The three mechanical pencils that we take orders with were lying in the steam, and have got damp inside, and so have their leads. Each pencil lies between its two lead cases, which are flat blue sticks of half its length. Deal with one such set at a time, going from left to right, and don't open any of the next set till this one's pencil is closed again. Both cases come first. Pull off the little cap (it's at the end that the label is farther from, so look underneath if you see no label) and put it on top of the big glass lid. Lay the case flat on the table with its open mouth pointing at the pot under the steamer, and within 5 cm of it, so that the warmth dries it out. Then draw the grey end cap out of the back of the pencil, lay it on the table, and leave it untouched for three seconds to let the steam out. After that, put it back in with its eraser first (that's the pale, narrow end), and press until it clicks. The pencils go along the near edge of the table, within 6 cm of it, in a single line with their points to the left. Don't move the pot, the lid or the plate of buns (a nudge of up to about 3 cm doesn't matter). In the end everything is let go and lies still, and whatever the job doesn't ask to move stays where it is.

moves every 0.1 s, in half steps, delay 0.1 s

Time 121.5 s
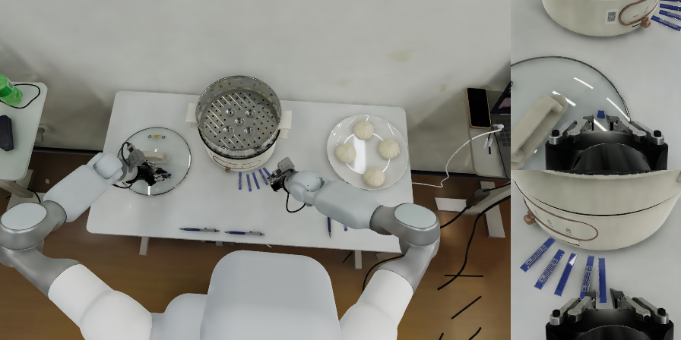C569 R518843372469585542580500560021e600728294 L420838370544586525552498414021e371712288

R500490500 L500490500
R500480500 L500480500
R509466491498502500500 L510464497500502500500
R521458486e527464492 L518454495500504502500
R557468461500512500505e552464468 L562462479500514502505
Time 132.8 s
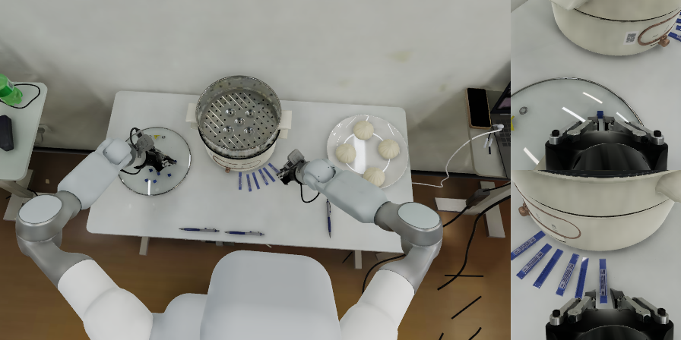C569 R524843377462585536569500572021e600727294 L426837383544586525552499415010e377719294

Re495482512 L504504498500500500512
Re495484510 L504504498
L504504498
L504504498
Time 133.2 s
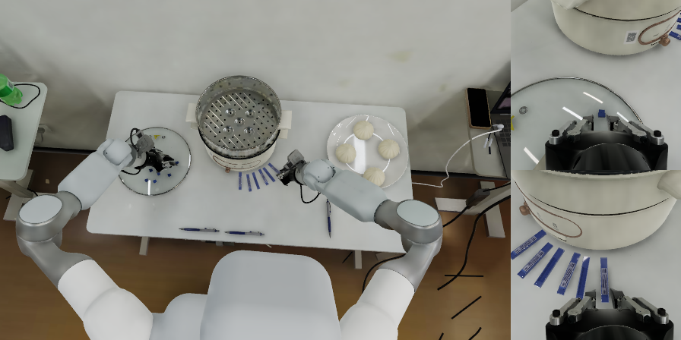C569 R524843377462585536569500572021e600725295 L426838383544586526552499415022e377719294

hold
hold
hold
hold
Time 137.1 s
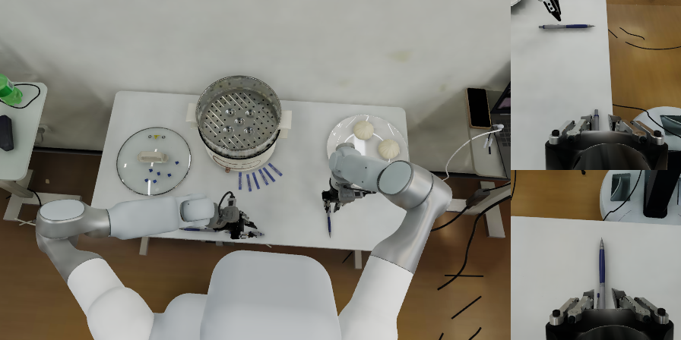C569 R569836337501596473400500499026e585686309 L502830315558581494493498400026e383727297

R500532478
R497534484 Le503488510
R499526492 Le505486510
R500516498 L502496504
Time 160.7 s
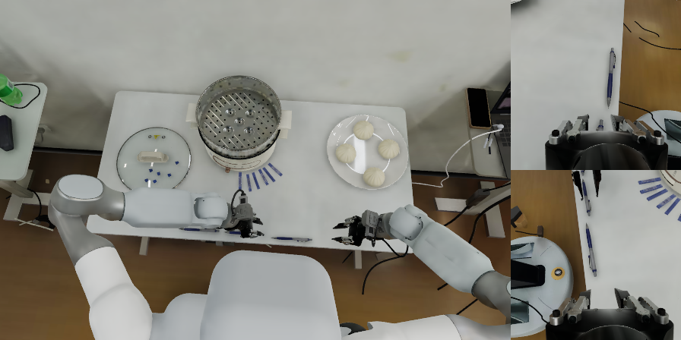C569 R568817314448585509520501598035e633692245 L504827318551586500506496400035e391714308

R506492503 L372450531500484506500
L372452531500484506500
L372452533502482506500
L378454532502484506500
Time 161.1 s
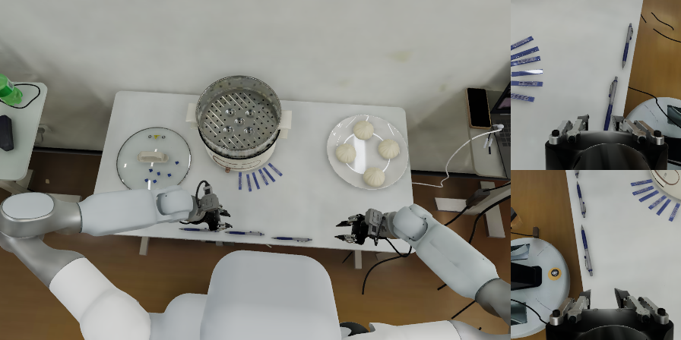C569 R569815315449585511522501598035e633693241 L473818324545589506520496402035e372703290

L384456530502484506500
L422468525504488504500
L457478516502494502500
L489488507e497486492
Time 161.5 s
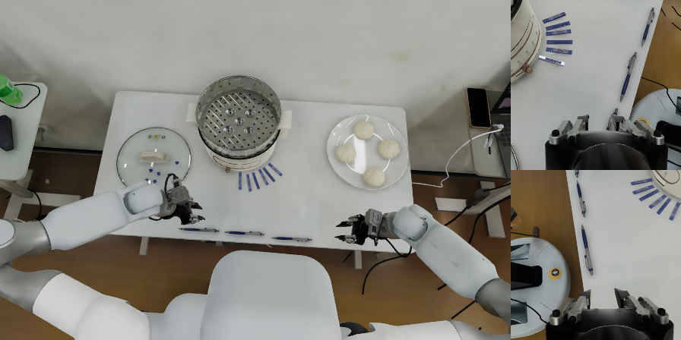C569 R569815315449585511522501597035e633693241 L456813327542590510528498404035e363698277

L497492510
L503494508
L505494508
L505496508
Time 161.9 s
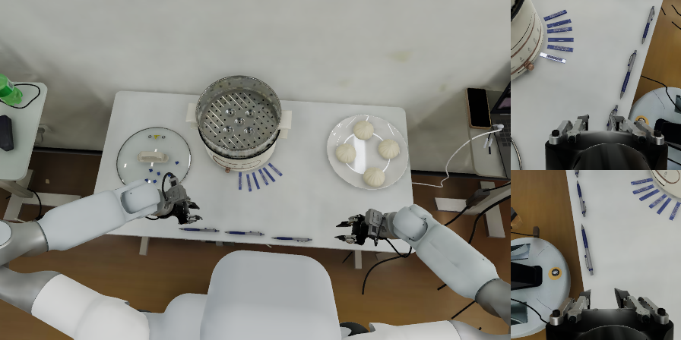C569 R569815315449585511522501597035e633693241 L455812327541591509528497404035e363697276

L504496506
L502496506
L502496504
hold
hold
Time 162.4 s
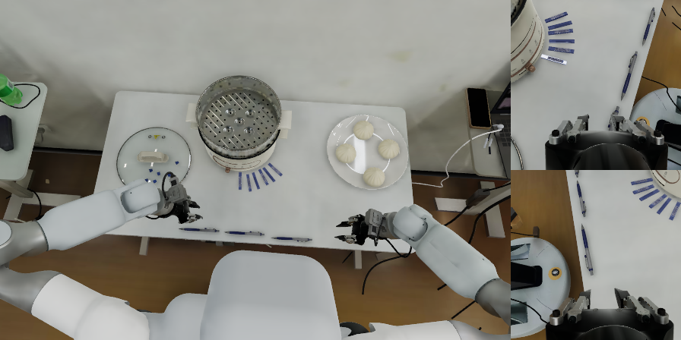C569 R569815315449585511522501597035e633693241 L455812328541590510528498404035e363697276

hold
hold
hold
hold
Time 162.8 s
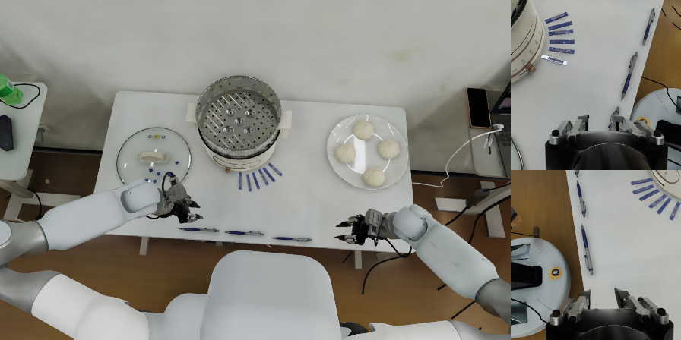C569 R569815315449585511522501597035e633693241 L455812328541590510528498404035e363697276

hold
hold
hold
hold
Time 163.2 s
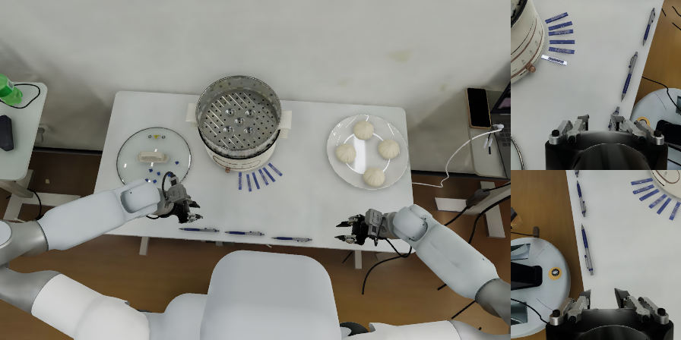C569 R569815315449585511522501597035e633693241 L455811328541590510528498404035e363697276

hold
hold
hold
hold
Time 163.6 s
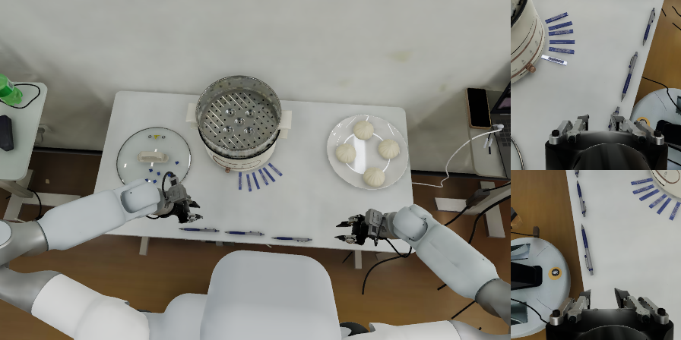C569 R569815315449585511522501597035e633693241 L455811328541590510528498404035e363697276

done
